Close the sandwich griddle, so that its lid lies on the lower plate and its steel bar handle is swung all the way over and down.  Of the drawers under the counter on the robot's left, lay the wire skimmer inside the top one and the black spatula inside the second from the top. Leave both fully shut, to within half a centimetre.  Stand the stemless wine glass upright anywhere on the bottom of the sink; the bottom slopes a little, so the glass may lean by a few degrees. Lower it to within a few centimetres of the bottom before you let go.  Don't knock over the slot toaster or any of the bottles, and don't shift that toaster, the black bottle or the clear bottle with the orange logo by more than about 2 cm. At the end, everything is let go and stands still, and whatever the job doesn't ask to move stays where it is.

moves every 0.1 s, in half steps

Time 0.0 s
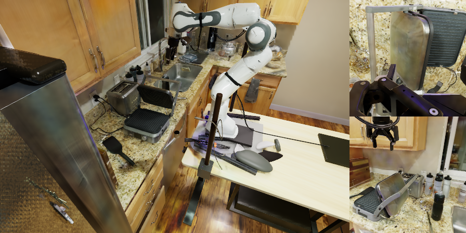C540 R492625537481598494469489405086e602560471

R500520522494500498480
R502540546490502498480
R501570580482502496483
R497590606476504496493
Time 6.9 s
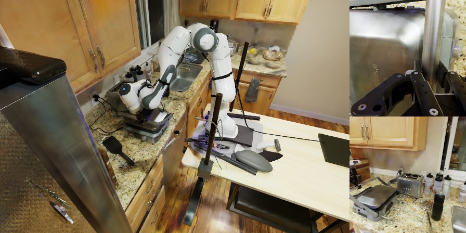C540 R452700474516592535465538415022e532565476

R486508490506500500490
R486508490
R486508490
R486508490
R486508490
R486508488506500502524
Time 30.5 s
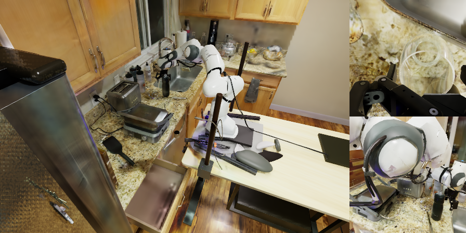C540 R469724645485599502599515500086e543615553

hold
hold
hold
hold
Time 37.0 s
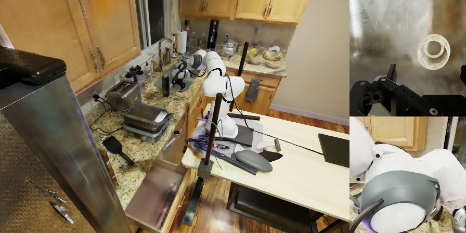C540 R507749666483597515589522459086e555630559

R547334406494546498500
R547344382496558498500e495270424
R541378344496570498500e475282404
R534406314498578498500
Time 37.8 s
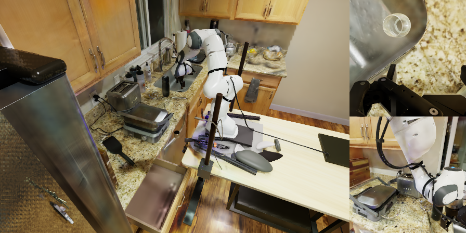C540 R512725628496598521542520412086e545585537

R498480326502578502500
R493484350504572504500
R489488386504562504500
R489494412504552504500
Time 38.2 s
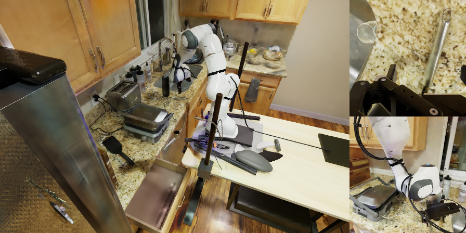C540 R510724607504598521510521403086e536577524

R494494446504536502500
R498492472504522502500
R502490488502512502500
R504490496502506502500
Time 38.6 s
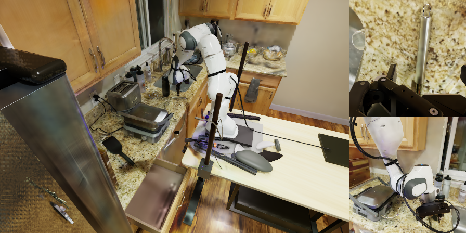C540 R509725603506597521500522402086e532577520

R504490496
R500490494
R498492492
R496494494
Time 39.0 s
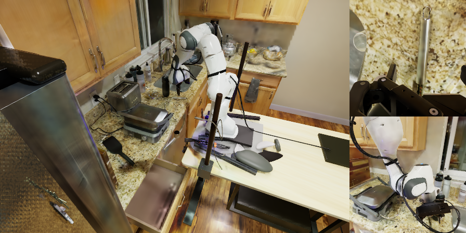C540 R510724603506597522498522402086e533576519

R498496494
hold
hold
hold
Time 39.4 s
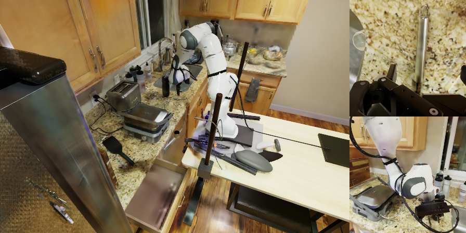C540 R509723602505597522498522402086e533575519

hold
hold
hold
hold
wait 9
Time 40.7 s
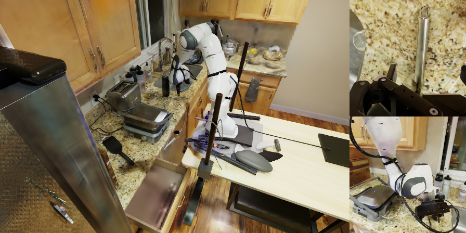C540 R509723602505597522498522403086e533575519

R490526508500500500460
R480552514500500500460
R472572518500500500463
R466588522500500502473
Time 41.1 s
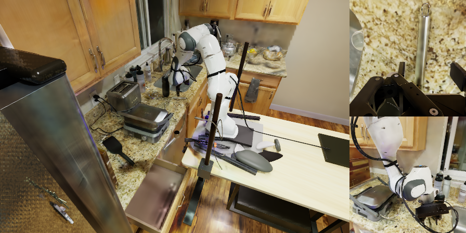C540 R508727602506597523499523403058e531578520

R466584522500502502482
R472574522498502502492
R476560522
R478548520
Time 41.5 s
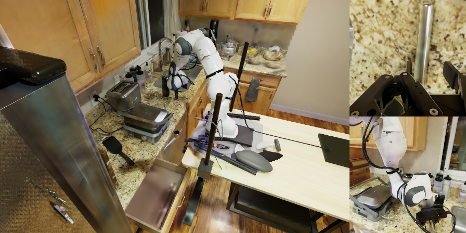C540 R505737604507597523500523403045e526586525

R480540518498504506500
R480538516498504506500
R484530512498504506500
R488524510
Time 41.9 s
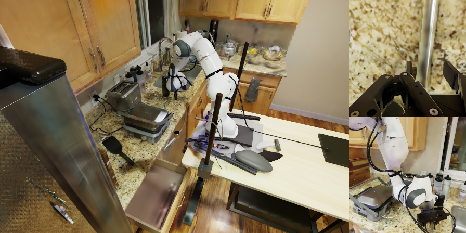C540 R504740605507597523499523403045e524589527

R488518508
R490514506
R490512506
R490510504
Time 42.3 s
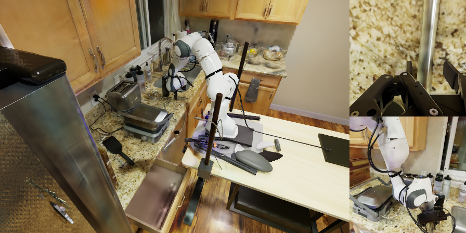C540 R503741606506597523498523403045e524590527

R494510504
R496508504
R500504502
R500502502
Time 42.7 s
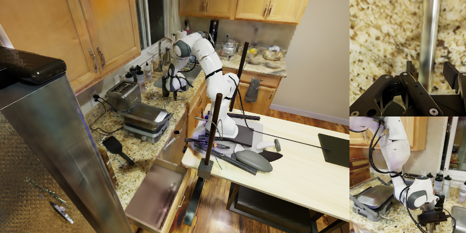C540 R502742606505597522496522403045e525591529

hold
hold
hold
hold
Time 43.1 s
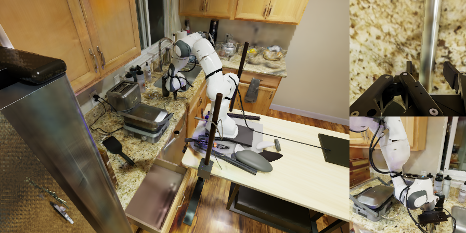C540 R502742606505597522497522402045e525591529

R500502498500500498460
R500502498500500498460
R502504498500500498460
R502506498500500498469
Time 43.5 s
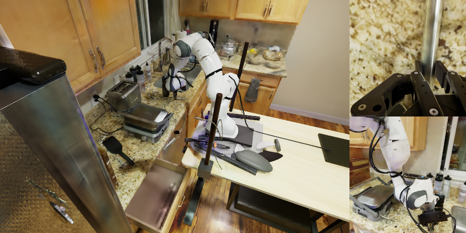C540 R502742606505597522498522402022e525591529

R502500496500500498478
R502500496500500498480
R504468484500500498480
R506436474500500498480
R510390456500498500490
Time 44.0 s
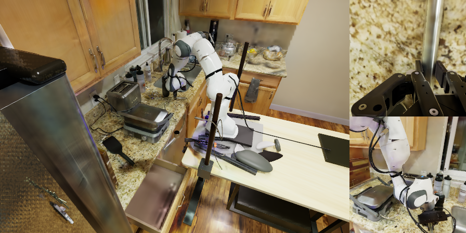C540 R502741606505597522498523403021e525589527

R515344440
R519304430496490504490
R521278424492482508490
R525266428488472516490
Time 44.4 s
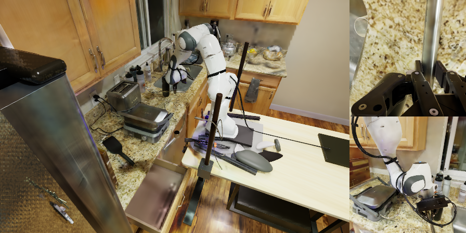C540 R501719603501597523503523403021e534575517

R531264434486466520490
R529274420486462522490
R519284402488460522490
R499324356494462516490
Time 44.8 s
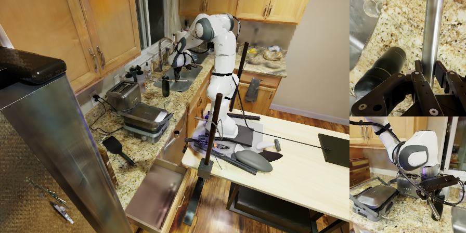C540 R503688597488598517518519404021e555559501

R484362318498464512490
R476414288502470504490
R476452274506474498490
R480482274510482494490
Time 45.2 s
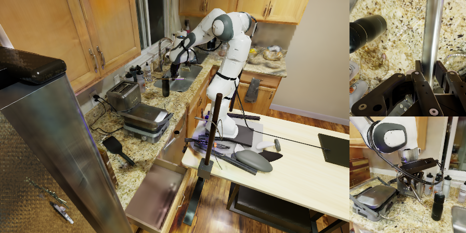C540 R495675572483597516534521408021e571554483

R482498278512488492490
R482506286514490492490
R482508294516492494490e589520403
R480506300518492494490e585524417
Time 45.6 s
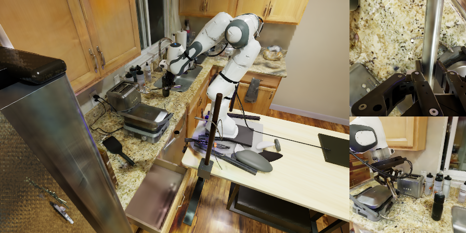C540 R488677540486597519542523412021e579555469

R480506306520494494490
R480506310520494494490
R482506314520494492490
R482506320520494492490
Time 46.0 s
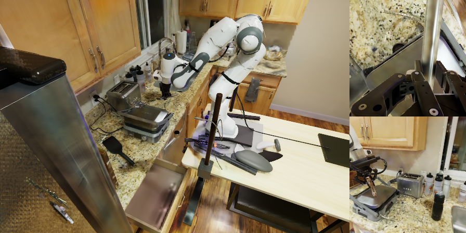C540 R481679513487596524548527417021e584557462

R480506324520494492490
R476506326518496492490
R470506328518496492490
R470516326514494490490
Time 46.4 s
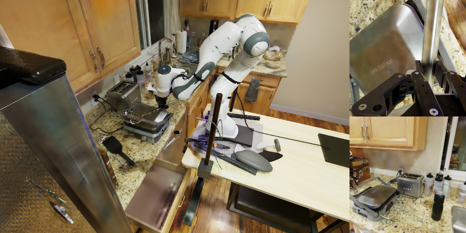C540 R477682485488594531554532422021e585558458

R472524324512492488490
R482536324506488486490
R488546326502486486490
R500558332498484484490e359492559
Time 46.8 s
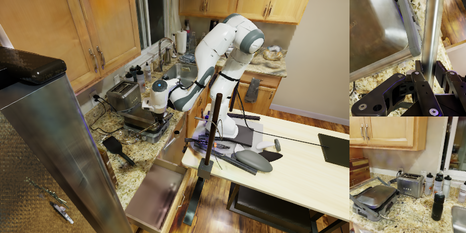C540 R474687452490594533564532430021e572557460

R507566338494482482490e335500575
R519580342488478480490
R533592344484476476490
R543604348482474476490
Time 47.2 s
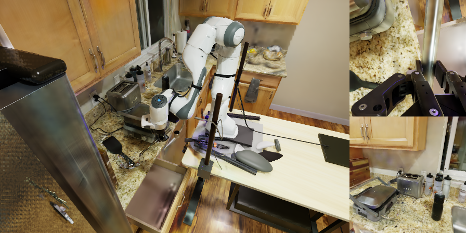C540 R477696429492596526575523438021e554557468

R547610352480472476490e297576556
R543626368482476478490e304596534
R537640384484480482490
R527646416490486486490
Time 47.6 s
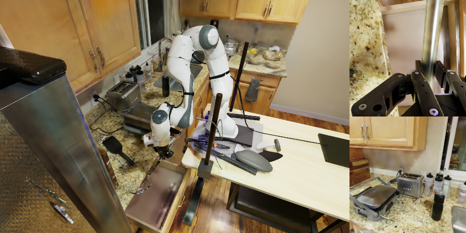C540 R484713406500599513586506450021e526569474

R518648446496490490490
R506630472
R498612488
R492572498504500504490
